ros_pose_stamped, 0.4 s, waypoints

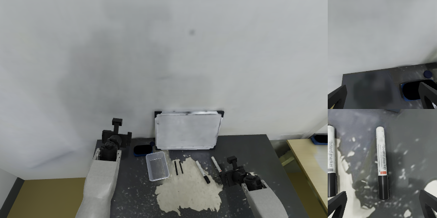R 484 -303 86, 54 16 -82, 29 -96 1, 89. L 606 284 285, 80 7 -59, -2 -99 -14, 89. Base. Camera 161 62 1001, 65 0 -76, 1 -100 2
right_pose: {position: {x: 0.4841, y: -0.3029, z: 0.0858}, orientation: {x: -0.945, y: -0.141, z: -0.293, w: 0.041}}
right_gripper: {position: 0.0893}
left_pose: {position: {x: 0.6057, y: 0.2845, z: 0.2850}, orientation: {x: -0.891, y: 0.040, z: -0.449, w: 0.058}}
left_gripper: {position: 0.0888}
base: {forward: 0.0000, left: 0.0000, turn_left: 0.000}

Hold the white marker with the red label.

right_pose: {position: {x: 0.4844, y: -0.3020, z: 0.0860}, orientation: {x: -0.945, y: -0.141, z: -0.293, w: 0.041}}
right_gripper: {position: 0.0868}
left_pose: {position: {x: 0.6055, y: 0.2845, z: 0.2847}, orientation: {x: -0.891, y: 0.040, z: -0.448, w: 0.058}}
left_gripper: {position: 0.0856}
